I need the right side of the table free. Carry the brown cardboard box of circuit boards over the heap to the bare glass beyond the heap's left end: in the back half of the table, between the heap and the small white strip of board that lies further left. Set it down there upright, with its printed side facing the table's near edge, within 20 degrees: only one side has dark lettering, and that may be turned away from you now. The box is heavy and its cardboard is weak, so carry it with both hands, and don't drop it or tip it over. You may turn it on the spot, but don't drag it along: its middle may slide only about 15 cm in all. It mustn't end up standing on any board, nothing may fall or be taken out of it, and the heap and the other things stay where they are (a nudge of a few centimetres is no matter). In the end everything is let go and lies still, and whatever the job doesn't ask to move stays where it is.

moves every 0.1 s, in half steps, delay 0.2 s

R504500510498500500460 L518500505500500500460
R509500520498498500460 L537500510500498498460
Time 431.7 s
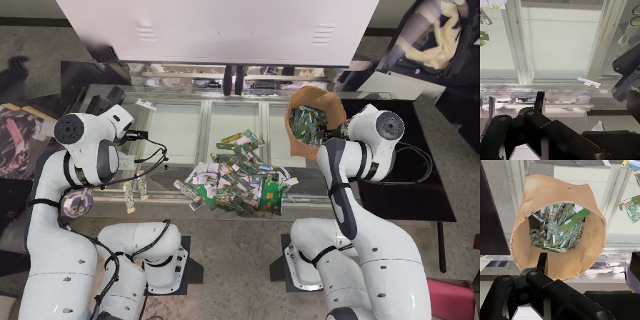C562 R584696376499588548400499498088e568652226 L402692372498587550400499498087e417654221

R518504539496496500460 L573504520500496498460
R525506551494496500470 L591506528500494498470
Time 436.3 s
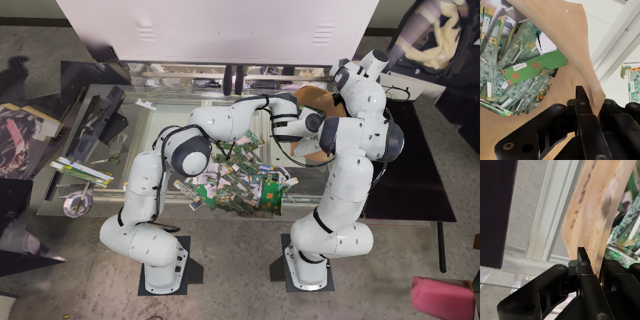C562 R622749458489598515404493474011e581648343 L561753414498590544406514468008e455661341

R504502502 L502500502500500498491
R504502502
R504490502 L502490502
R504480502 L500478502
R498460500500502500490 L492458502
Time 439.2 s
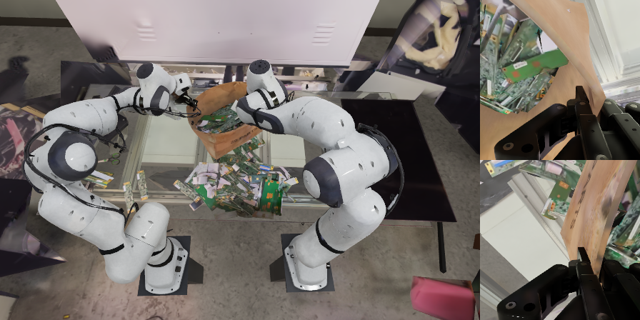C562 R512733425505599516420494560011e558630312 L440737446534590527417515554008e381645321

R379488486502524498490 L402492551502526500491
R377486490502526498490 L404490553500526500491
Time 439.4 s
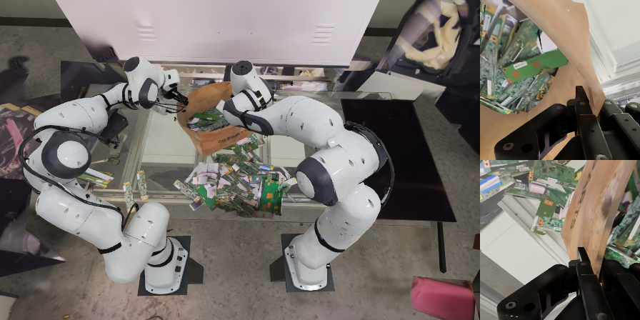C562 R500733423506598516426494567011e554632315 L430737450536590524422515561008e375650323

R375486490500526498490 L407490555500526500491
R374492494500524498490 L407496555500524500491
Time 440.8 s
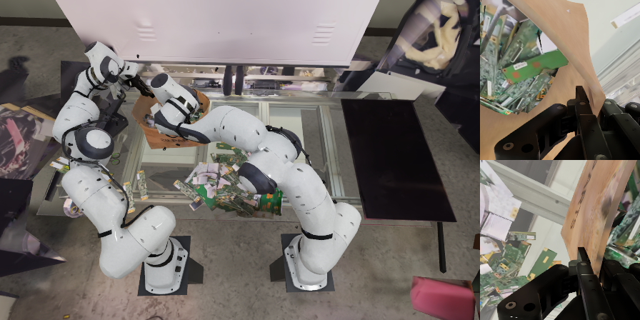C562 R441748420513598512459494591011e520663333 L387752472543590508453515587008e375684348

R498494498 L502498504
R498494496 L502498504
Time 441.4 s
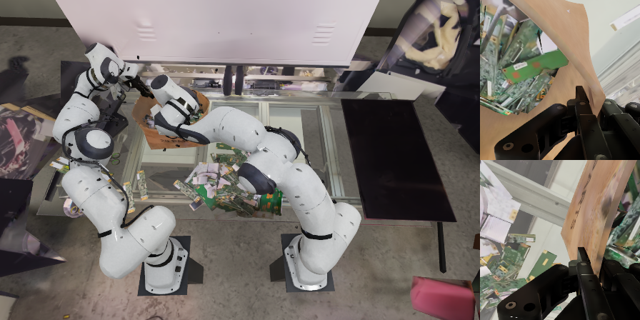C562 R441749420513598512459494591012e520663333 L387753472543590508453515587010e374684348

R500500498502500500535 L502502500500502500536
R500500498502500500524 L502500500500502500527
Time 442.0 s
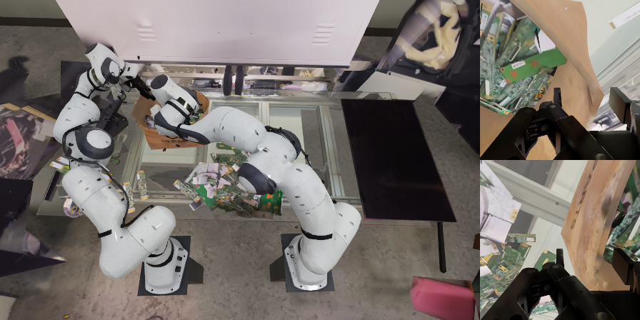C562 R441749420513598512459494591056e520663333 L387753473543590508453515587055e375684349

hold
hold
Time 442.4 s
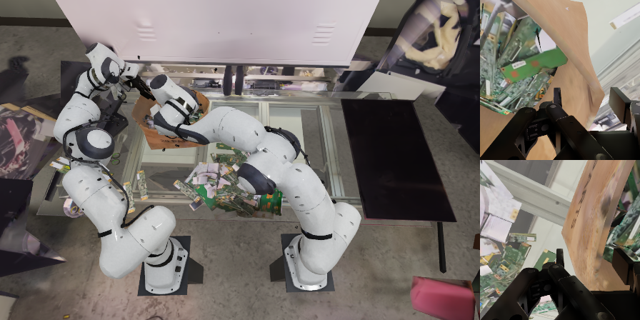C562 R441749420513598512459494591056e520663333 L387753473543590508453515587055e375684349

R493424488500500500529 L480426491500500500528
R493406482500500500519 L475406485500502498518
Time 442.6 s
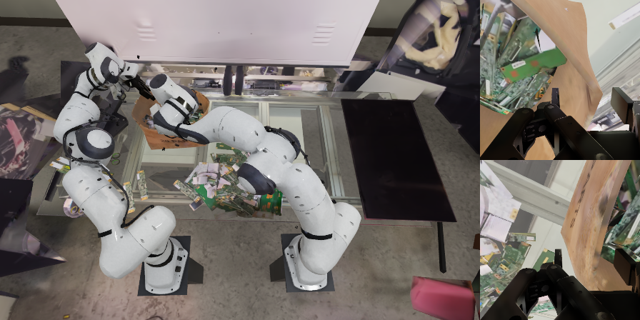C562 R440745419513598513459494591069e520663332 L386750473543590508452514587068e375683349

R492400468500500500509 L473402471500502498509
R494408460 L472410461
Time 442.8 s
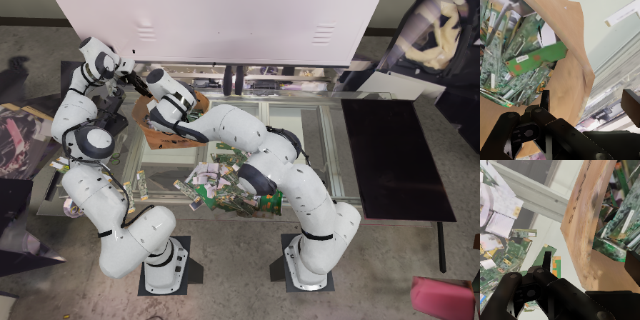C562 R439733417513598513459493591088e520660330 L383738471543590508453514587087e376680348

R496436462 L482440463
R499460470 L490460466
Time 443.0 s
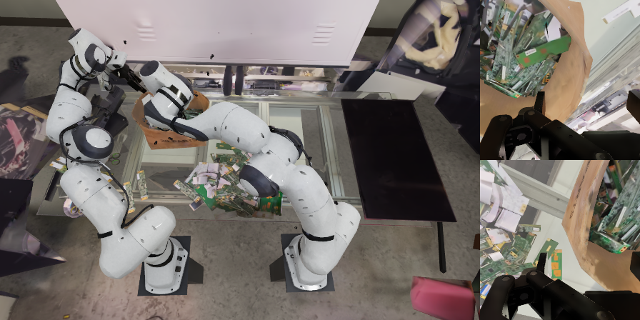C562 R438724413513598513459493591088e521657328 L380729467543590508453515587087e375675345

R499488486 L501488484
R500500494 L502498496
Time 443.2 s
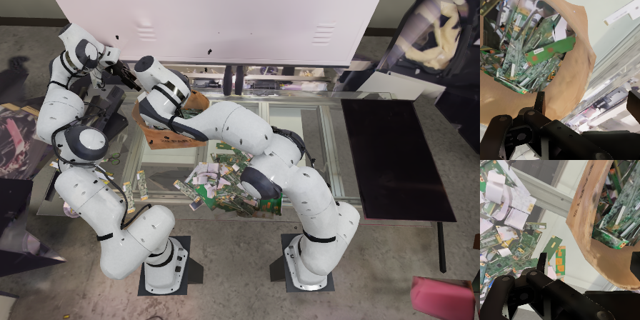C562 R438720411513598513459493591088e522656327 L379726465543590508453515587087e374673343

L504502502
hold
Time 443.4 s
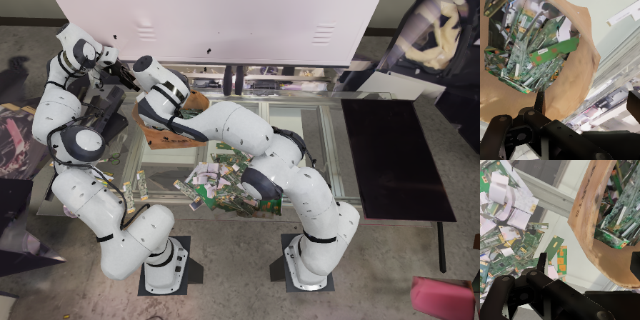C562 R438720410513598513459493591088e522655326 L379726464543590508453515587087e373672342

hold
hold
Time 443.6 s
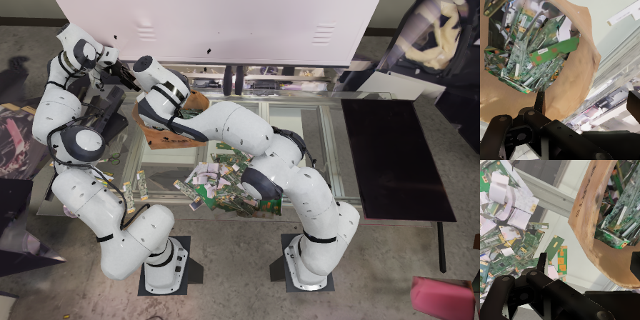C562 R438720410514598513459494591088e522655326 L379726464544590508453515587087e373672342

hold
hold
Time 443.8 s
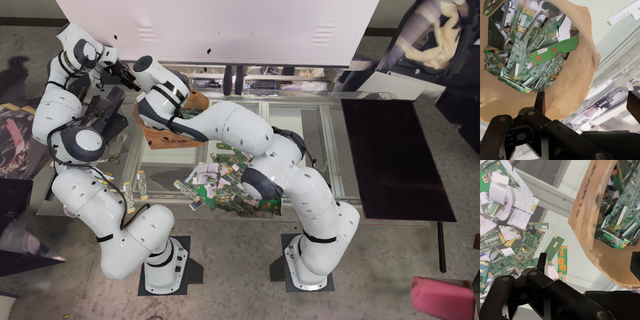C562 R438720410513598513459494591088e522655327 L379726464543590508453515587087e373672342

hold
hold
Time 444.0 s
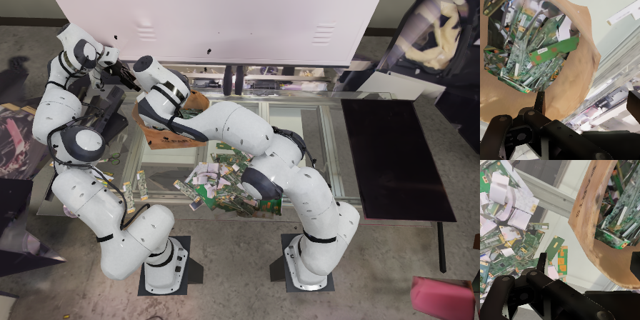C562 R438720410513598513459494591088e522655327 L379726464544590508453515587087e373672342

hold
hold
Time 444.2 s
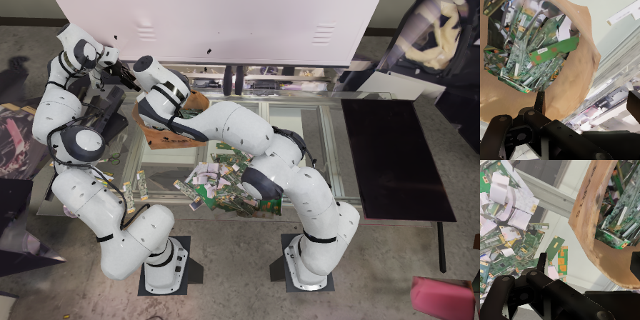C562 R438720410513598513459494591088e522655327 L379726464544590508453515587087e373672342

hold
hold
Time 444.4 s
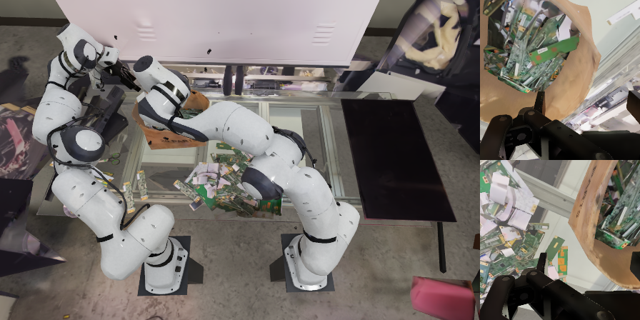C562 R438720410513598513459494591088e522655327 L379726464544590508453515587087e373672342

hold
hold
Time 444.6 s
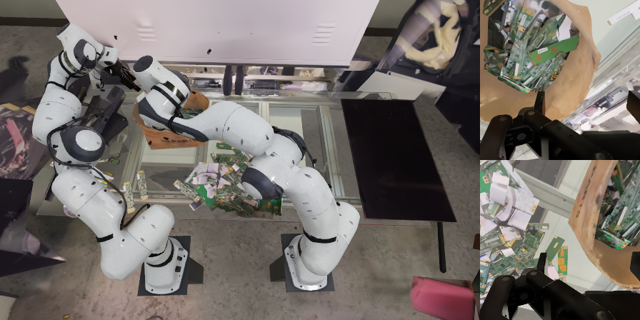C562 R438720410513598513459494591088e522655327 L379726464544590508453515587087e373672342

hold
hold
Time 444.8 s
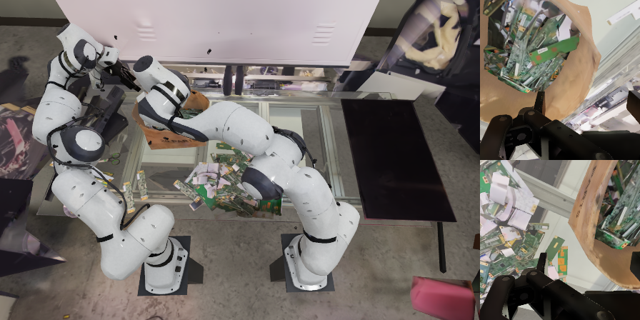C562 R438720410513598513459494591088e522655327 L379726464544590508453515587087e373672342

done
